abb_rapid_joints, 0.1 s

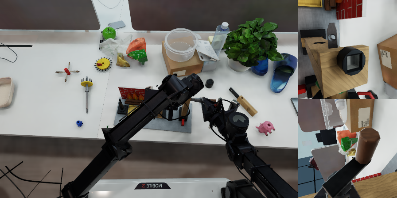R joints 8 61 20 28 -14 93, 337 -210 171, 90 37 -24, -28 4 -96, 22. L joints -55 147 164 -94 -27 -137, 361 -69 169, 47 11 -88, 88 -10 46, 21. Camera -20 -14 863, 48 3 -88, -2 -100 -4
T_ROB_R: MoveAbsJ [8.2,61.2,19.7,28.0,-14.1,93.3], vmax, fine, tool0;
T_ROB_R: g_MoveTo 21.9;
T_ROB_L: MoveAbsJ [-54.6,146.6,163.9,-94.4,-27.4,-137.1], vmax, fine, tool0;
T_ROB_L: g_MoveTo 21.5;

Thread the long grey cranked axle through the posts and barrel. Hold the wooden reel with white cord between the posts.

T_ROB_R: MoveAbsJ [8.9,62.7,17.6,34.5,-14.1,92.2], vmax, fine, tool0;
T_ROB_R: g_MoveTo 0.6;
T_ROB_L: MoveAbsJ [-54.6,146.6,163.9,-94.5,-27.3,-137.3], vmax, fine, tool0;
T_ROB_L: g_MoveTo 18.8;
